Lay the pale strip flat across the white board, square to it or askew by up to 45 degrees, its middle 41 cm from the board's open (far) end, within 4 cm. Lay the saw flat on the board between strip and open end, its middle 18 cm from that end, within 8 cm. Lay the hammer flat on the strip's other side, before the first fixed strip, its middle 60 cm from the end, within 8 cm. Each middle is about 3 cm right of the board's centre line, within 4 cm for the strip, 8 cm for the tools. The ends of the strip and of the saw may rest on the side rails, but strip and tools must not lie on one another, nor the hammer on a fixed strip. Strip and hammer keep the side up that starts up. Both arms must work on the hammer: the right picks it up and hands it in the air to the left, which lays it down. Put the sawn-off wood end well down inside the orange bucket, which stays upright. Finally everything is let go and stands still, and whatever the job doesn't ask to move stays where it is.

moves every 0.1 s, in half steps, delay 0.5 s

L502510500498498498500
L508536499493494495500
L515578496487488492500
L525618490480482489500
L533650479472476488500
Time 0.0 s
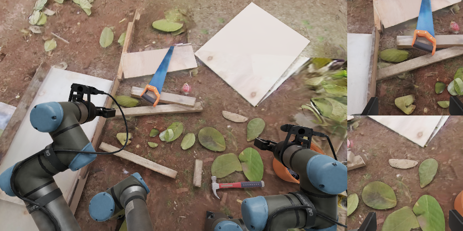C567 R593679301509587548598502480087 L428679337511587548598499479088

L543672465468472487500
L551686449464468492500
L554694433465466495500
L552692417465466499500
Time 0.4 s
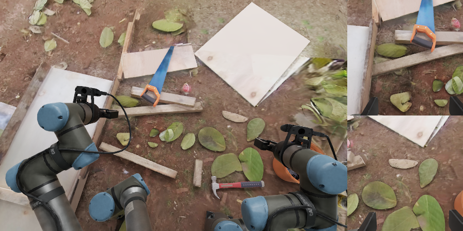C567 R593679301509587548598502480087 L431691336512590543599494486088

L547684403466466503500
L540664396469468507500
L532642396473472508500
L521616405479478509500
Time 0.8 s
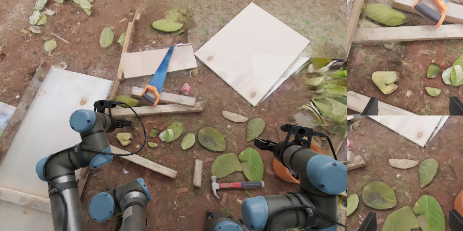C567 R593679301509587548598502480087 L439724328511596525599487507088

L514586425485484508500
L509552452491490507500
L503522479496496503500
L501506494
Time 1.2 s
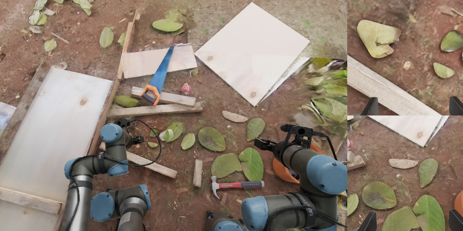C567 R593679301509587548598502480087 L447755309504600507595494529088

hold
hold
hold
hold
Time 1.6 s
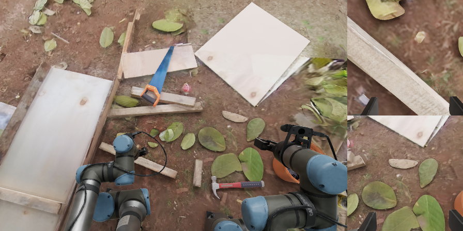C567 R593679301509587548598502480087 L449767299500600500593500537088

L500500500500468500500
L500500500500436500500
L500500500500412500500
L500500500500414500500
L500500500500414500500
L500500500500414500500
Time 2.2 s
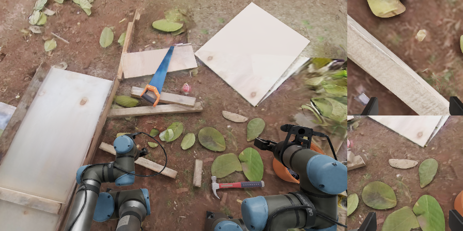C567 R593679301509587548598502480087 L449767299500600500592500540088

L500512498500446500481
L498524498500478500481
L498532498500500500482
L498532498
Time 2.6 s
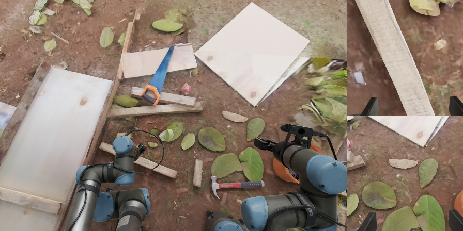C567 R593679301509587548598502480087 L449767299500600500556500583088

L500532498
L500530498
L500524500
L500518500
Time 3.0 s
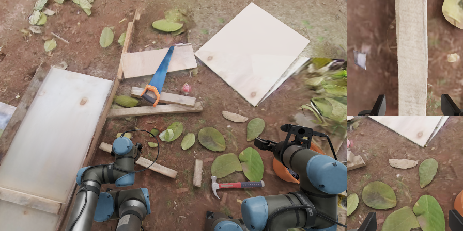C567 R593679301509587548598502480087 L449770299500600500536500593069

L500510500
L500506500
L500500500500500500460
L500498500500500500460
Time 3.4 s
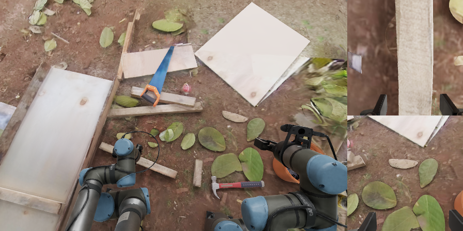C567 R593679301509587548598502480087 L449776298500600500535500594069

L500496500500500500460
L498496502502500500460
L498496502502500500460
L498496502500500500460
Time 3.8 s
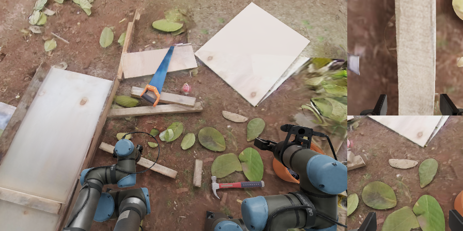C567 R593679301509587548598502480087 L449777298500600500535500594068

L500498502500500500460
L500496502
L500484502
L500474500
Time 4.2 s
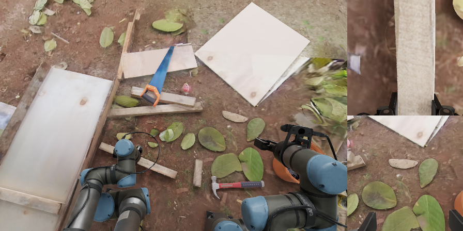C567 R593679301509587548598502480087 L449776298500600500535500594041

L500466502
L500466502
L500466502
L498466502
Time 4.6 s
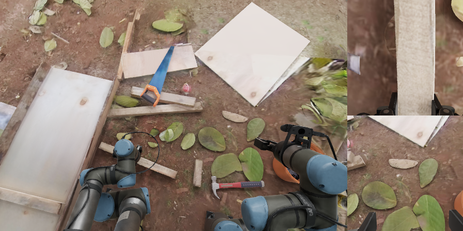C567 R593679301509587548598502480087 L449776298500600500535500594041

L498476502
L500474502
L500472502
L500464502
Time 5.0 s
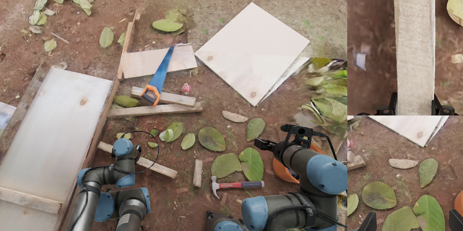C567 R593679301509587548598502480087 L449770298500600500535500594041

L500466502
L500466502
L500466502
L500474502
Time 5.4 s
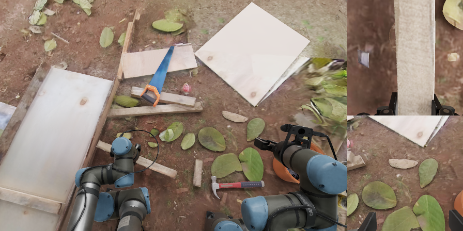C567 R593679301509587548598502480087 L449765298500600500535500594041

L500474502
L500472502
L498464502
L500466500
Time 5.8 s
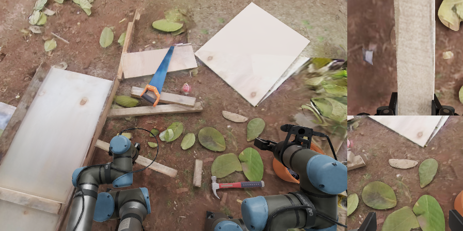C567 R593679301509587548598502480087 L449759298500600500535500594041

L500466500
L500466502
L500474502
L500486502
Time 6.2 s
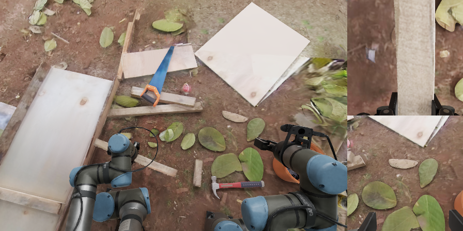C567 R593679301509587548598502480087 L449754298500600500535500594041

L500496500
hold
hold
L493494509
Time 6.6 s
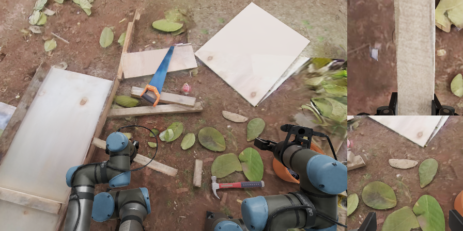C567 R593679301509587548598502480087 L449749298500600500535500594041

L477486534
L448474567498496500490
L413464601498494498490
L375460621497492496490
L337464633497494496490
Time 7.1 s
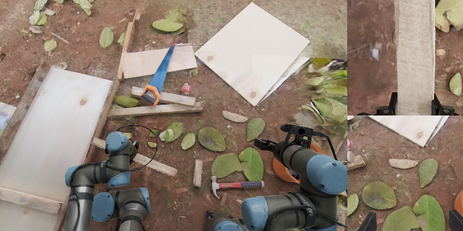C567 R593679301509587548598502480087 L449748298500600500535500594041

L298472631497492496490
L264484619499492494490
L237496592499490494490
L226510562501492494490
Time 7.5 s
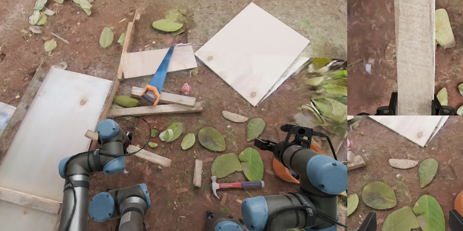C567 R593679301509587548598502480087 L435742314501600499532500595041

L228522531501492494490
L247530502501492494490
L282532482501494496490
L334530474502496498490
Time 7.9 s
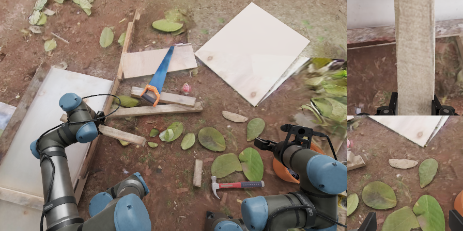C567 R593679301509587548598502480087 L394739336505600498528500596041

L397522478
L454510491
L488502498
hold
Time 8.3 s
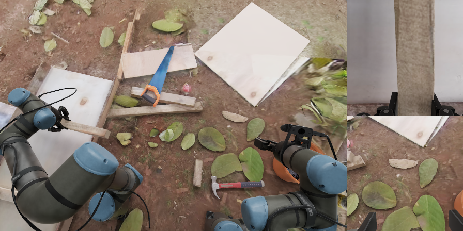C567 R593679301509587548598502480087 L347743339508600499523499597041

hold
hold
L500512500
L500524500500498500490
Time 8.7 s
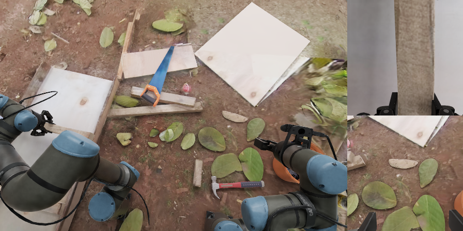C567 R593679301509587548598502480087 L334746336509600500522498598041

L502534498
L502534498
L502530498
L502524500
L502518500
L500512500
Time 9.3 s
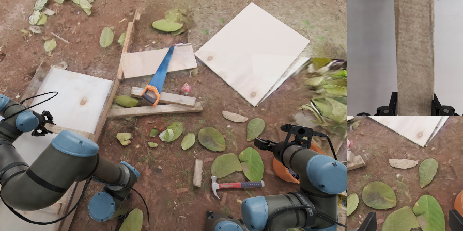C567 R593679301509587548598502480087 L334749336509600500521498598041

L502510500
L502506500500500500528
L502504500500500500528
L502502500500500500528
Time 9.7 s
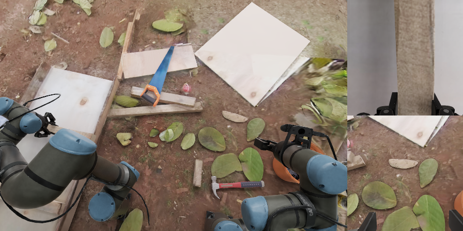C567 R593679301509587548598502480087 L334753336509600500521498598041

L502502500500500498521
L502502500500500498509
hold
hold
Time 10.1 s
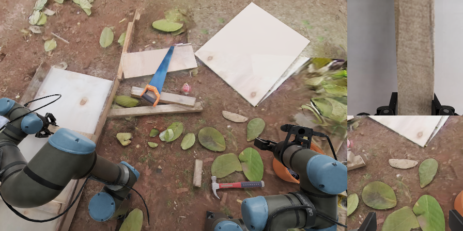C567 R593679301509587548598502480087 L334754336509600500521498598048

hold
hold
hold
hold
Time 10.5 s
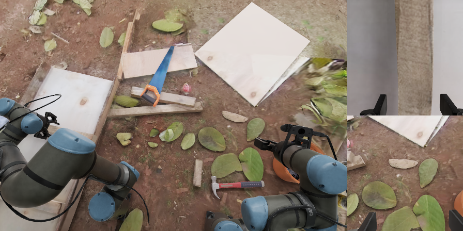C567 R593679301509587548598502480087 L335755336509600500521498598069

hold
L500488500
L500476500
L500466500
L500464500
L500466500
L500466500
L500466500
L500470500
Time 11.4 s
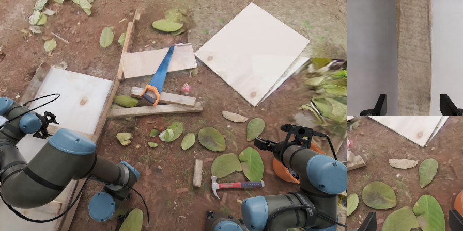C567 R593679301509587548598502480087 L334751336510600500521498598069

L500484500
L500494500
hold
hold
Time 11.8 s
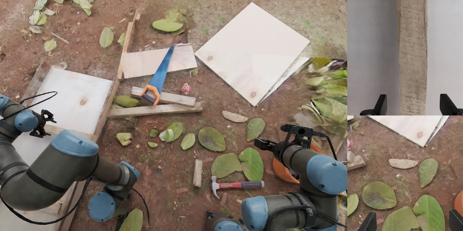C567 R593679301509587548598502480087 L334745336510600500521498598069

L506500509
L526502536500502502500
L559506576500506502500
L595512612499512504500
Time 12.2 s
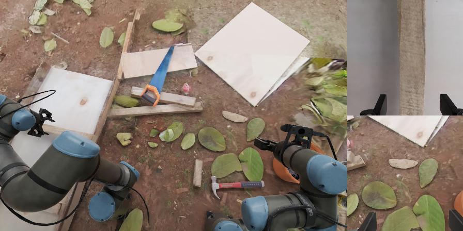C567 R593679301509587548598502480087 L335744336510600500521498598069

L629518637499514504500
L666522652499518506500
L701524654499518504500
L734526649499520506500
L756528631501520506500
L774530608501520506500
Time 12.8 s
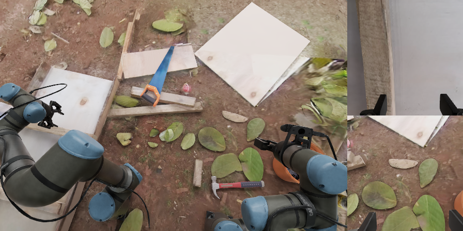C567 R593679301509587548598502480087 L350745354507600499527499596069

L776530580501520504500
L770528554503518504500
L743526528503516504500
L708522509502512502500
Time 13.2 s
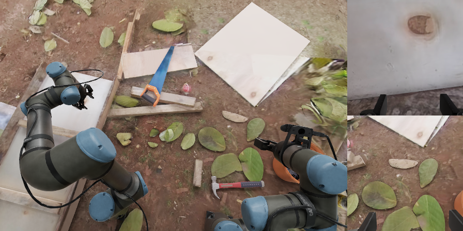C567 R593679301509587548598502480087 L390750381503600498539500592069

L660518499500510502500
L601512496502506502500
L544506497
L510502498
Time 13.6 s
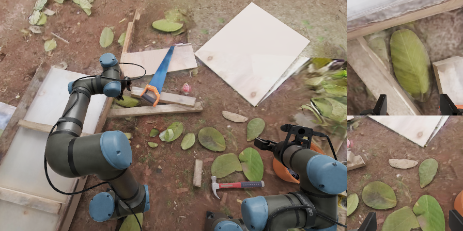C567 R593679301509587548598502480087 L439755393501600499549500587069

hold
hold
hold
L500512500500500500490
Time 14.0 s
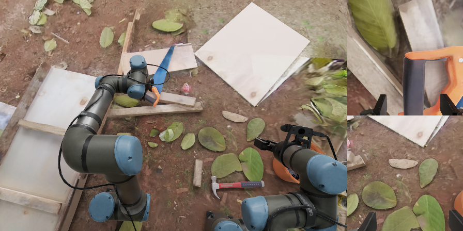C567 R593679301509587548598502480087 L461757393500600500553500585069

L500524500500500498490
L500534500498500498491
L500536500
L500536502
L500534502
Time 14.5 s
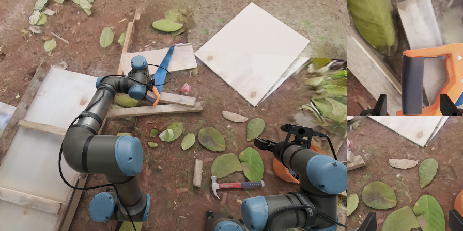C567 R593679301509587548598502480087 L461757392500600500553500585069

L502534500
L502526500
L502522500
L500512500
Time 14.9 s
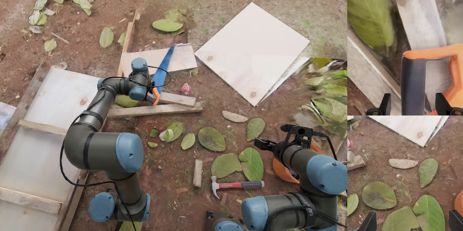C567 R593679301509587548598502480087 L461763393500600499553500585059

L500508498
L500502498500502500460
L500500500500502500460
L500498500500500500460
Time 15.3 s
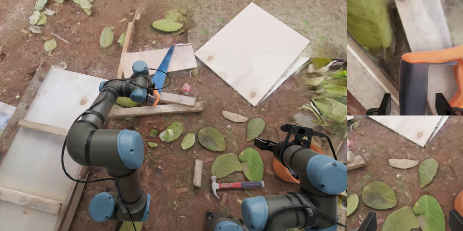C567 R593679301509587548598502480087 L461768393500600499553500585059

L500498500500500500460
L500496502500500500461
L500496502500500500461
L500494502500500500461
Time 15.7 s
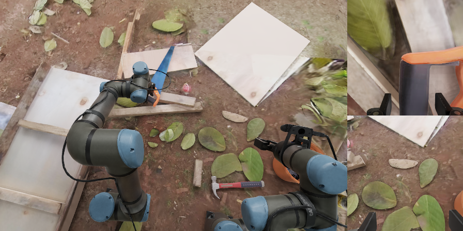C567 R593679301509587548598502480087 L461769393500600499553500585050

L500496500
L500484500
L500474500
L500464502
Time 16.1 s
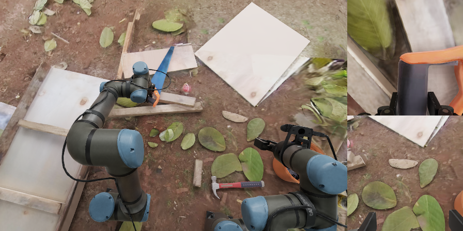C567 R593679301509587548598502480087 L461769393500600499553501584040

L500464502
L500464502
L500466500
L500466502
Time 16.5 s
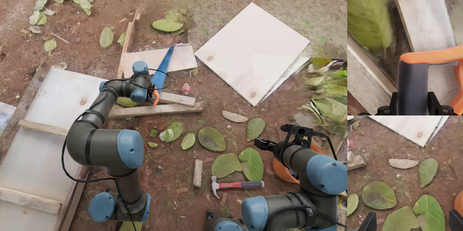C567 R593679301509587548598502480087 L461767392500600499553501585040

L500466502
L500464502
L500464500
L500464502
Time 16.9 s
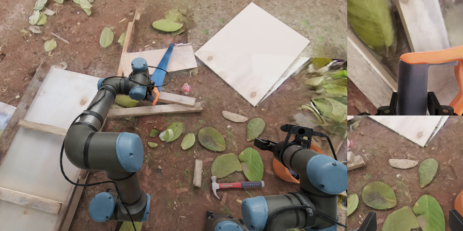C567 R593679301509587548598502480087 L461761393500600499553501585040

L500466502
L500478502
L500488500
hold
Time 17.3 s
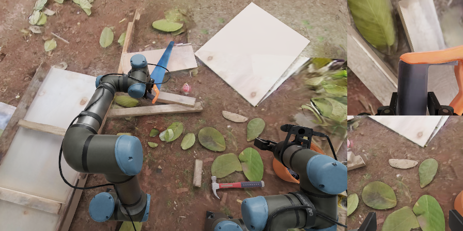C567 R593679301509587548598502480087 L461755393500600499553501585040

hold
hold
hold
L482498501502496500490
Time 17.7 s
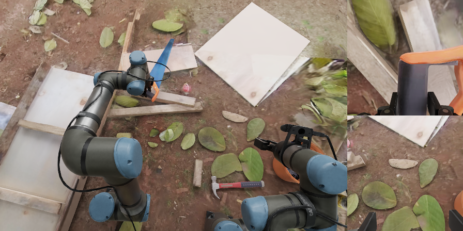C567 R593679301509587548598502480087 L461750393500600499553501585040

L431496499502484502490
L357494492502466502490
L292492476501450504490
L249490453503438504490
L231490425503432504490
L231492399503428504490
L250496378501428504490
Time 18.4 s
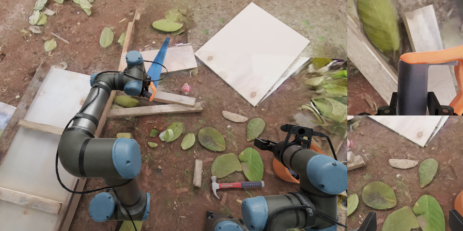C567 R593679301509587548598502480087 L450750392500600500546500589040

L282500367501432504490
L326502372501442504490
L374502393501454504490
L426502429500472502490
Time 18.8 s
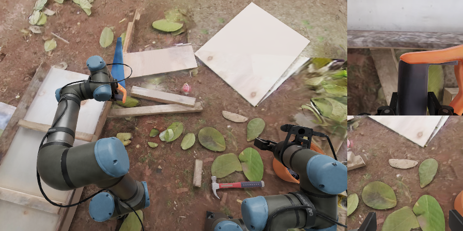C567 R593679301509587548598502480087 L402748381497600501506499600040

L468502467500488502490
L493502493
hold
hold
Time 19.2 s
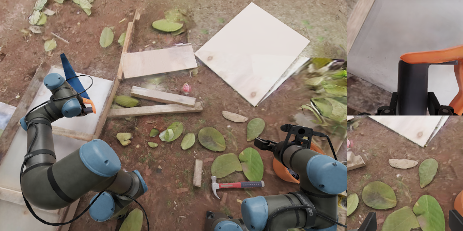C567 R593679301509587548598502480087 L368747358495600500468499595040

hold
L500514500
L500526500
L502536498
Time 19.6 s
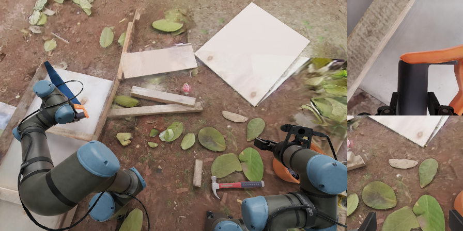C567 R593679301509587548598502480087 L364747354494600500463498593040

L502534498
L502534500
L502532500
L502532500500498498490
L502534498
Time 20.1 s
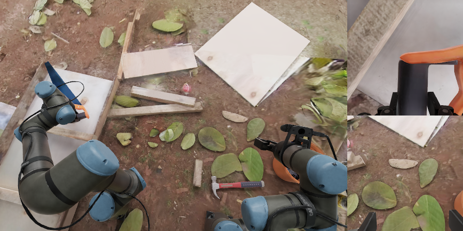C567 R593679301509587548598502480087 L364751354494600500463498593040

L500534500
L500536498
L500532498
L502532498
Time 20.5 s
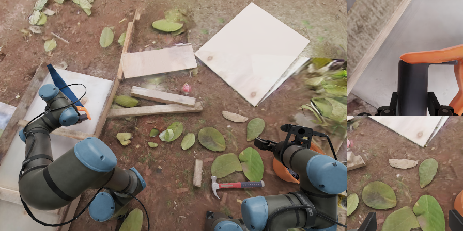C567 R593679301509587548598502480087 L364756354494600500463498593040

L502520500
L502516500
L500512500
L500514498
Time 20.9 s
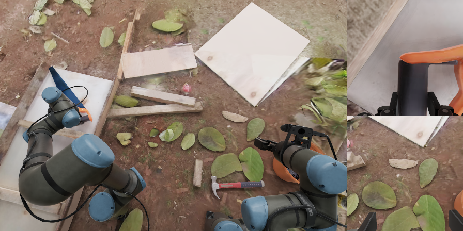C567 R593679301509587548598502480087 L364762354494600500462498592040

L502510498
L502506498500500500520
L502504500500500500520
L500502500500500498520
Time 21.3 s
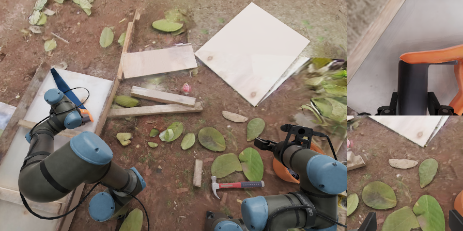C567 R593679301509587548598502480087 L364765354494600500462498592040

L502502498500500498513
hold
hold
hold
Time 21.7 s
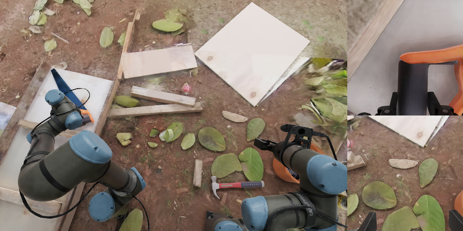C567 R593679301509587548598502480087 L364766354494600500462498592046

hold
hold
hold
hold
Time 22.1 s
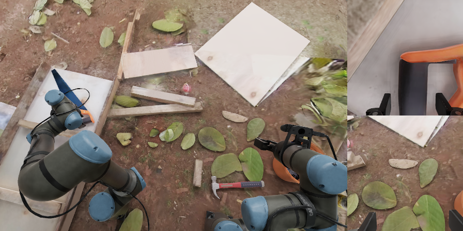C567 R593679301509587548598502480087 L364767354495600500462498592059

hold
L500488500
L500476500
L498466502
L498466502
L498466502
L498468502
L498480502
L498492502
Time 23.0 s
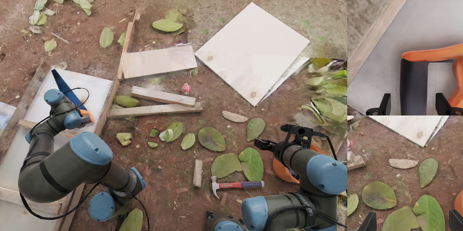C567 R593679301509587548598502480087 L364763353495600500462499592059

hold
hold
R500512502498498500500
R503544504492494499500
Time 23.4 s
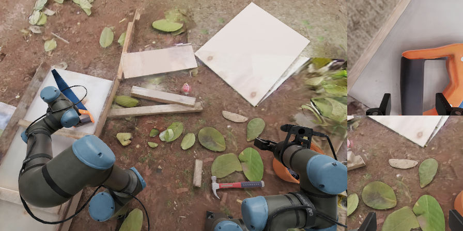C567 R593679301509587548598502480087 L364758353495600500462498592059

R505592505482486499500
R509640503472478500500
R511678494466472505500
R512704476465468510500
R511718454464464516500
R507720430467464523500
